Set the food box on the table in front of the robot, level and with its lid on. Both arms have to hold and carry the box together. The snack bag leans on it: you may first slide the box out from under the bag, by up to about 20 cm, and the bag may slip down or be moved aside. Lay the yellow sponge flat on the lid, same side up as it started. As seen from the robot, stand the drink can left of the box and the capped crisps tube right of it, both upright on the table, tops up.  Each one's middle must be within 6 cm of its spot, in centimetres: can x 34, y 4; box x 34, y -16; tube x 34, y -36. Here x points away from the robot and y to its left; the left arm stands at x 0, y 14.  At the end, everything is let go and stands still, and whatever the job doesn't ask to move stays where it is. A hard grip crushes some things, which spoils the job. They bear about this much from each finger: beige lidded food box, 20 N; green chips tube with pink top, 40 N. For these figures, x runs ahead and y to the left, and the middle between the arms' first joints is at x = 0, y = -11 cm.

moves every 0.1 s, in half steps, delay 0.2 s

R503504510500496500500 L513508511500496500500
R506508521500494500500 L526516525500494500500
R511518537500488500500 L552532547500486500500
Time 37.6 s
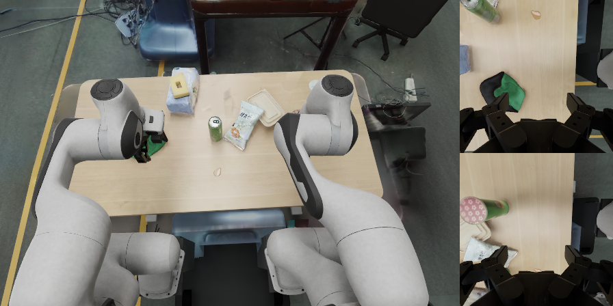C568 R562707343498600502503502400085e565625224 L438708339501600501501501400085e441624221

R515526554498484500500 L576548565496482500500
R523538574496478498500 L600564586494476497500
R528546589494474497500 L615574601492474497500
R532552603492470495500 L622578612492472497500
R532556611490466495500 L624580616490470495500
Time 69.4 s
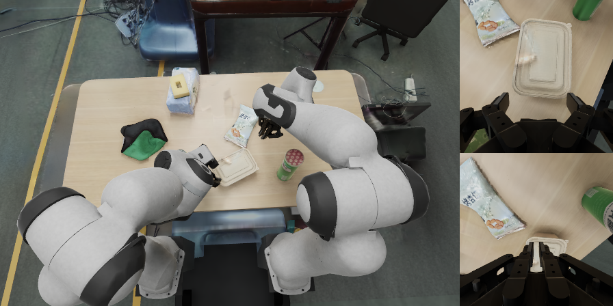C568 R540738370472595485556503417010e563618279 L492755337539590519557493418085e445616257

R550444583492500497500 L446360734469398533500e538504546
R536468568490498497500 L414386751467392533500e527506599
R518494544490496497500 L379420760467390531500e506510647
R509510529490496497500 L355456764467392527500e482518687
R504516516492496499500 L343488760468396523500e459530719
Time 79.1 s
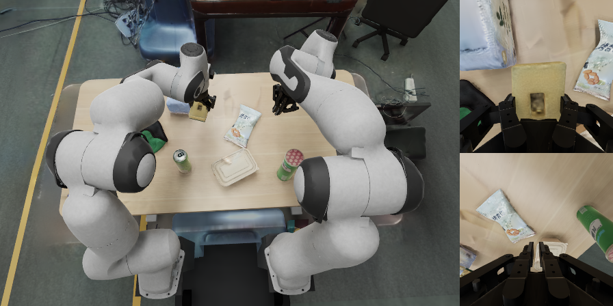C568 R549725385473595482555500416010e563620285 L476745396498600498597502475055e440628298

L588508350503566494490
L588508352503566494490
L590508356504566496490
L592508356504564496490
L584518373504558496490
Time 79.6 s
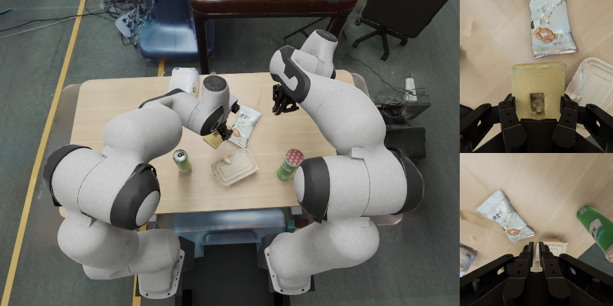C568 R549725385473595482555500416010e563620285 L494749368498600498577500436055e446621283

L573526388502552496490
L551544422503538494490
L535560449501526494490
L518566478501514494490
L513570493499508494490
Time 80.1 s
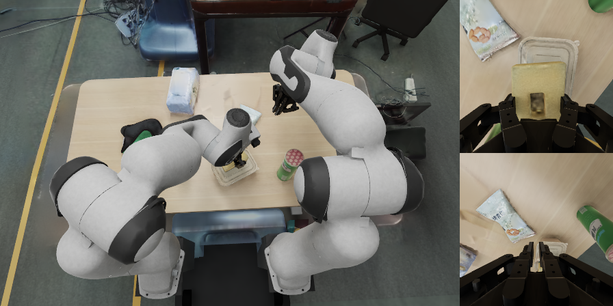C568 R549725385473595482555500416010e563620285 L508754345497600500551501414055e451619275

L516562501499502492490
L520552506497500492490
L520536506497498492490
L520522506499498494490
L519512508
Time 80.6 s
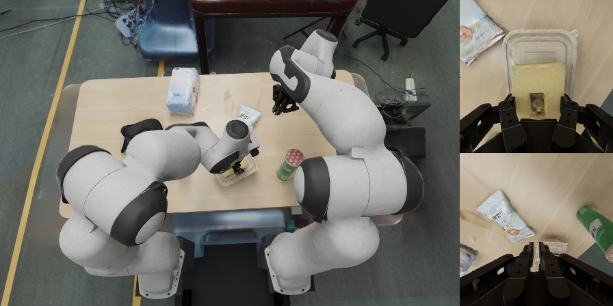C568 R549725385473595482555500416010e563620285 L508764343498600500546501411055e451621281

L519506510
L519504510
L517504510e509506509
L515504507
L514504505
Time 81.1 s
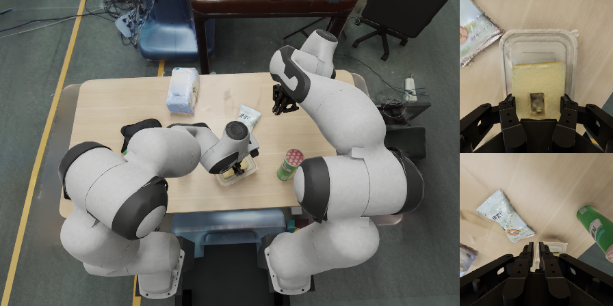C568 R549725385473595482555500416010e563620285 L509765343498600500546501411055e451622283

L512504501
L508502501
hold
hold
hold
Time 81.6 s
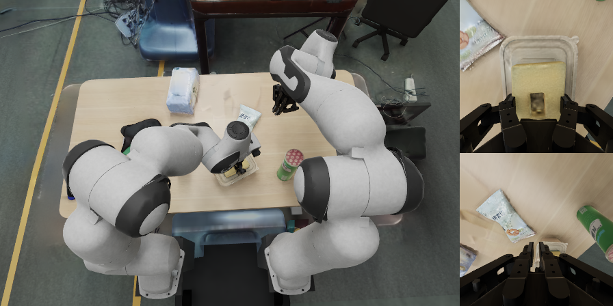C568 R549725385473595482555500416010e563620285 L511766344500600501547501412055e452622284

hold
hold
L498498498500502500530
L498498500500502500530
L498498500500502500530
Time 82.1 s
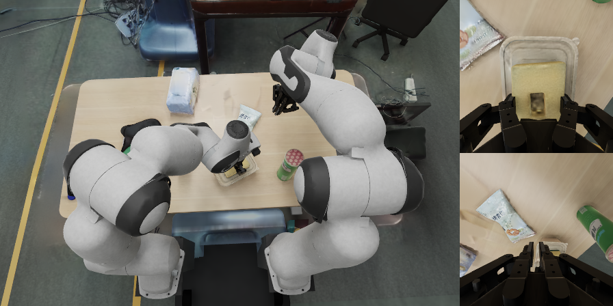C568 R549725385473595482555500416010e563620285 L511766344500600500548500412055e452623285

L498498500500502500522
L498498500500502500510
hold
hold
hold
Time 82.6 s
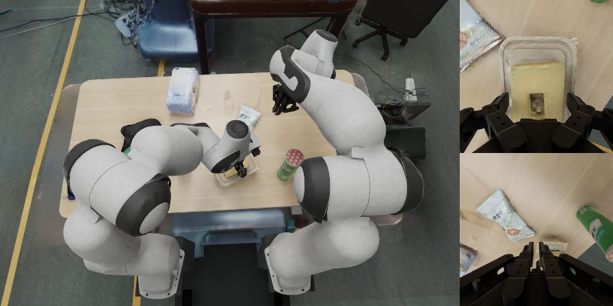C568 R549725385473595482555500416010e563620285 L511766344500600500547499412085e452623285

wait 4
L496476500
L496454500
L494420501
L490392503
L471370511503502506500
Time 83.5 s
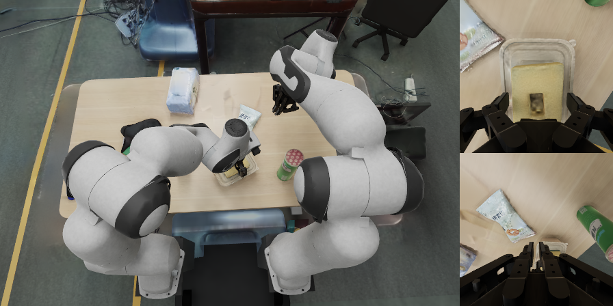C568 R549725385473595482555500416010e563620285 L512763344503600498547497412085e452621280

L454360522505500507500
L435366532505500507500
L422376539503500506500
L428406535
L441432529
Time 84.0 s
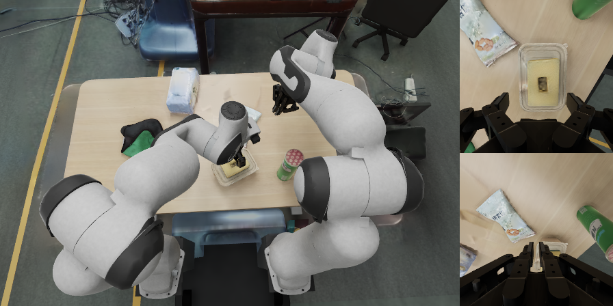C568 R549725385473595482555500416010e563620285 L508741347502600500546499411085e451618264

L462464515
L480486502
L490498497
L492500495
L492500495
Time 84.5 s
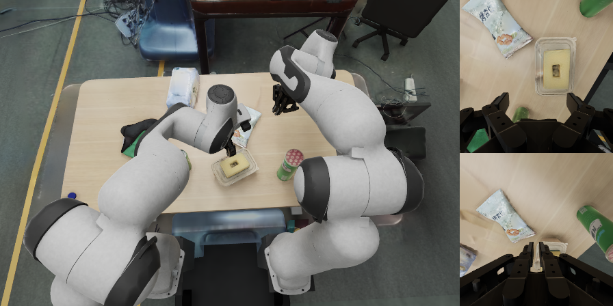C568 R549725385473595482555500416010e563620285 L500730352501600501546500411085e450617255

L492500495
L492500497
L494498499
L496498502
hold
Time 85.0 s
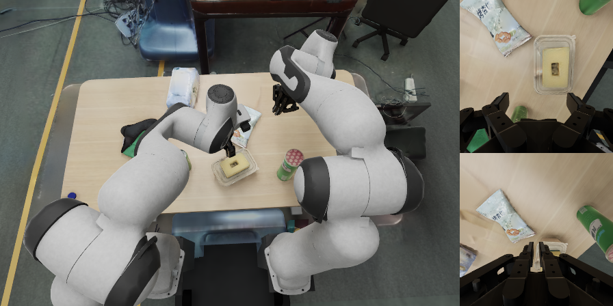C568 R549725385473595482555500416010e563620285 L499731352500600500546499411085e450617255

hold
hold
hold
hold
hold
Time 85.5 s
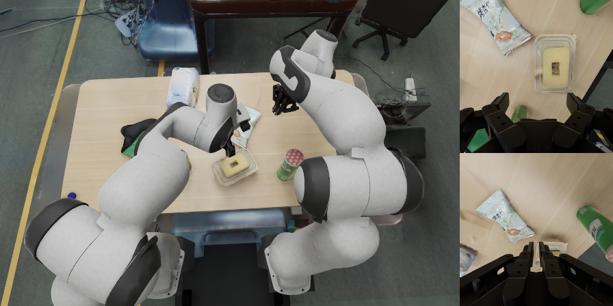C568 R549725385473595482555500416010e563620285 L499731352500600500547499411085e451617255

hold
hold
hold
hold
hold
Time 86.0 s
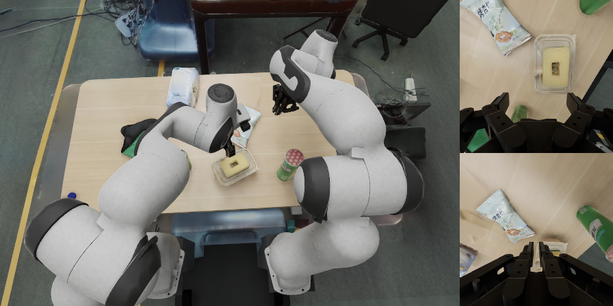C568 R549725385473595482555500416010e563620285 L499730352500600500547500411085e451617255

hold
hold
hold
hold
hold
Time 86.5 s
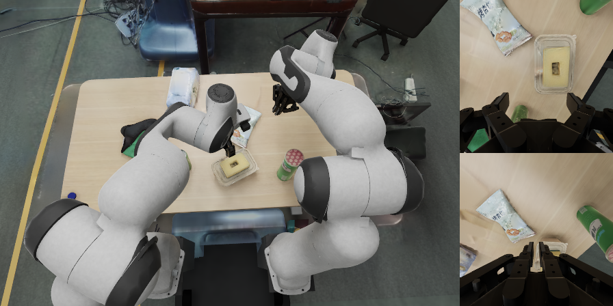C568 R549725385473595482555500416010e563620285 L499730352500600500547500411085e451617255

done
